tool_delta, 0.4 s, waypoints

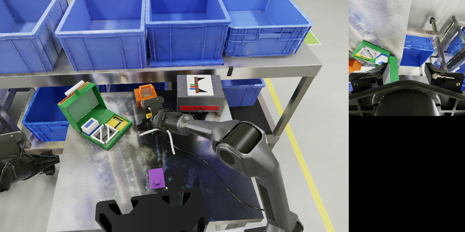R -67 701 570, -19 79 59, -95 0 -31, 56. L -388 579 330, -17 77 62, -97 0 -26, 73. Camera 739, 0 76 66, 100 0 0

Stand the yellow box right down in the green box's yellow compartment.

R439586480475494460459 L500500500500500500501
